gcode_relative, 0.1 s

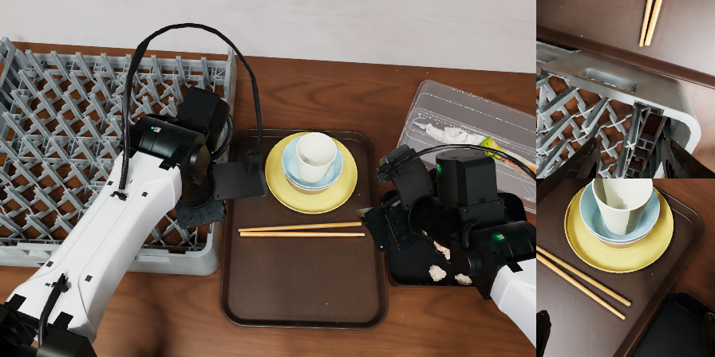R 330 -119 177, 55 38 -75, 60 -80 3, 91. L 306 162 175, 18 -4 -98, -94 -30 -16, 36. Camera 15 54 846, 46 2 -89, 7 -100 1

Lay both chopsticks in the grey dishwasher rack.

T1 G91 G1 X-6.9 Y-6.8 Z2.3 A0.5 B-0.8 C-2.1 S90.5
T2 G91 G1 X4.1 Y-7.0 Z-3.1 A0.0 B1.0 C-1.7 S38.8
